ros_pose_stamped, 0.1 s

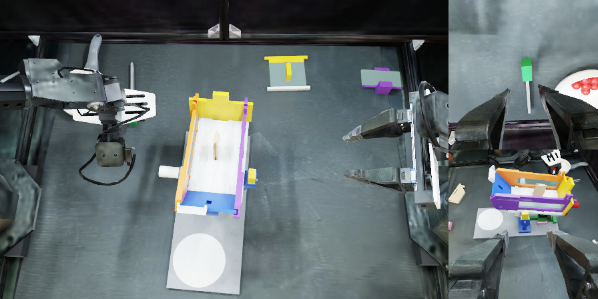R 28 -191 305, 7 88 -48, 100 -8 0, 45. L 195 193 78, 25 1 -97, -7 100 -1, 32. Camera -173 -23 868, 35 2 -94, 2 -100 -1
right_pose: {position: {x: 0.0281, y: -0.1912, z: 0.3055}, orientation: {x: -0.632, y: -0.582, z: -0.376, w: 0.347}}
right_gripper: {position: 0.0447}
left_pose: {position: {x: 0.1954, y: 0.1930, z: 0.0783}, orientation: {x: -0.035, y: 0.991, z: 0.001, w: 0.126}}
left_gripper: {position: 0.0322}

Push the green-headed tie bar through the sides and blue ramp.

right_pose: {position: {x: 0.0280, y: -0.1912, z: 0.3058}, orientation: {x: -0.633, y: -0.581, z: -0.375, w: 0.348}}
right_gripper: {position: 0.0451}
left_pose: {position: {x: 0.2034, y: 0.1991, z: 0.0518}, orientation: {x: -0.053, y: 0.991, z: 0.003, w: 0.121}}
left_gripper: {position: 0.0323}
